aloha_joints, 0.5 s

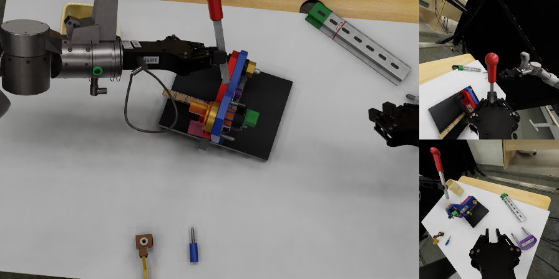R joints -1 72 -22 -110 70 33 12, 403 -232 174, 45 55 -71, 51 -81 -30, 20. L joints -33 41 51 -85 -79 35 -31, 450 13 219, 19 -94 -28, -58 -34 74, 8. Camera 149 -7 1087, 20 2 -98, 10 -99 0
[-0.568, 0.717, 0.895, -1.489, -1.381, 0.611, -0.545, 0.11, -0.026, 1.253, -0.392, -1.913, 1.219, 0.580, 0.204, 0.28]

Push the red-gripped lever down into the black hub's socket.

[-0.568, 0.717, 0.895, -1.489, -1.381, 0.611, -0.545, 0.00, 0.105, 1.265, -0.503, -1.945, 0.859, 0.552, 0.374, 0.29]
